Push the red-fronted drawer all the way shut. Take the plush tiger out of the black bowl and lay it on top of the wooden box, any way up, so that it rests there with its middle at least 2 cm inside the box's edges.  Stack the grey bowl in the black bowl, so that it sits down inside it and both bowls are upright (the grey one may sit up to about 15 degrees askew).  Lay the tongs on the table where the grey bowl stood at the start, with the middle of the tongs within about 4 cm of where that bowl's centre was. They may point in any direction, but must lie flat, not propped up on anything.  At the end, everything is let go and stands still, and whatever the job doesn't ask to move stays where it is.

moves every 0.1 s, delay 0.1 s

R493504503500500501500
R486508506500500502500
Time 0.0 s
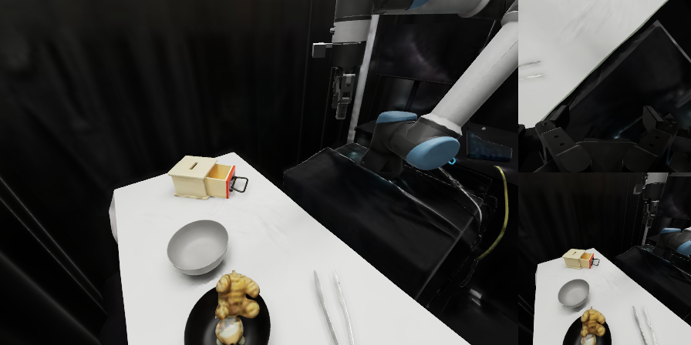C533 R549551386502600499518500598085

R471517513501499505487
R458526519501499507487
R443536526502499509475
R433543531502498511475
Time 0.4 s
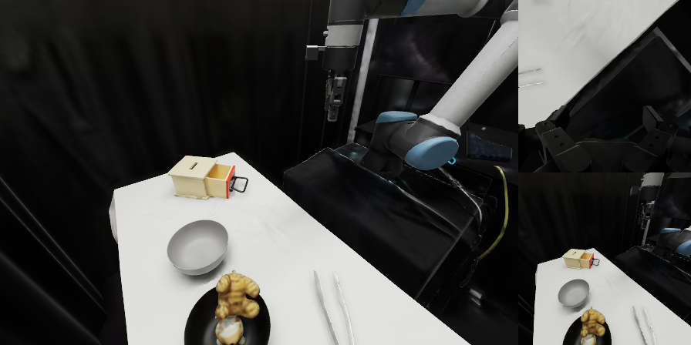C533 R541554388497600500517501599076

R425548535502498512472
R421550537503498513476
R419552538503498514472
R419552539503498514476
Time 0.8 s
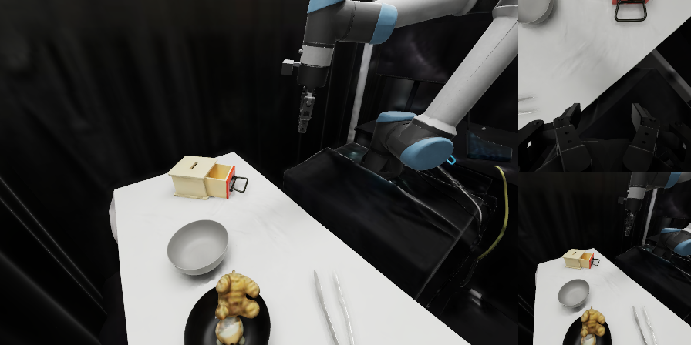C533 R523565396486599501515501599052

R419553539503498514472
R419553539502498514476
R419553539502498514472
R419553538502498514476
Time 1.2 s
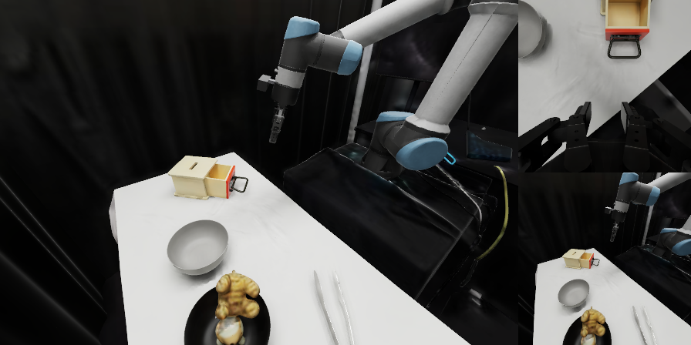C533 R502577405474597503514501599029

R424550536502498513475
R430547533502498512479
R444539527502499509483
R454531522501499507488
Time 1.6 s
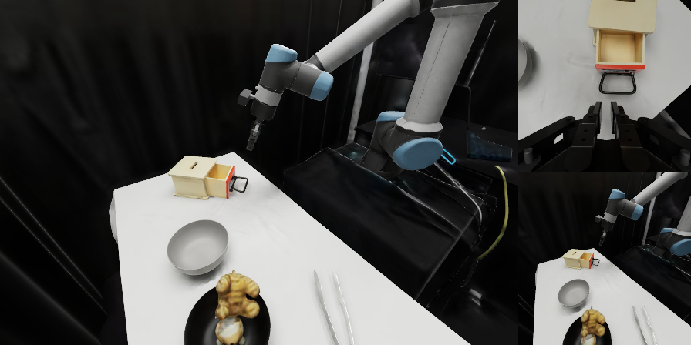C533 R484588413463593504512500599007

R470521515501500505493
R482514510
R490508506
R496505503
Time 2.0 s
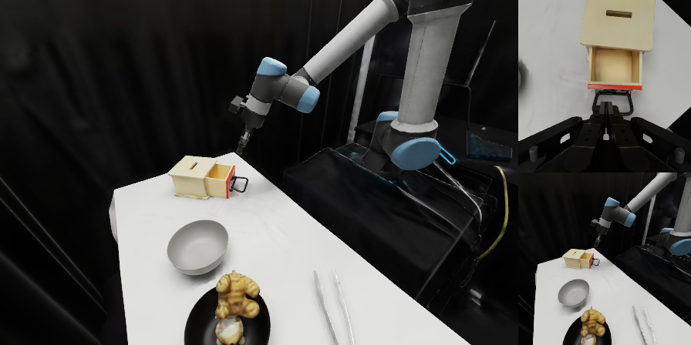C533 R477592417460591505512500599001

R498503502
R499502501
hold
hold
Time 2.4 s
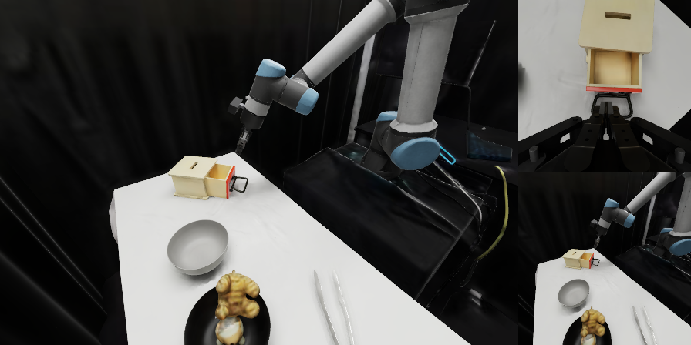C533 R476593417459591505512500599001

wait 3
R500510501
R500520503
R500541505500501500499
R501560508
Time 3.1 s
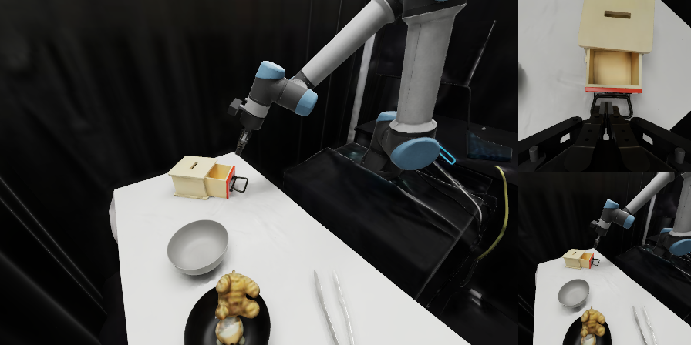C533 R476596418459591505512500599001

R501571509500502499499
R501577510500503499499
R497566509
R493554508
